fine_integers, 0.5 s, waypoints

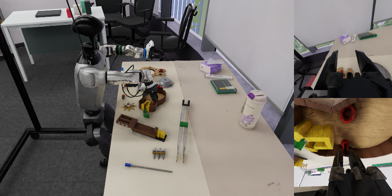R 324 15 35, 37 -19 -91, 45 89 -1, 14. L 373 334 178, 97 20 -14, 15 -94 -29, 44. Camera 257 -963 768, 1 81 -59, 100 -2 0
32385,1524,3527,6310,26517,-1464,1352,37350,33428,17770,-21560,1030,-18092,4412

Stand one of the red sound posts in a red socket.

32385,1524,3527,6310,26517,-1464,2818,37350,33433,17746,-21570,1010,-18078,4442
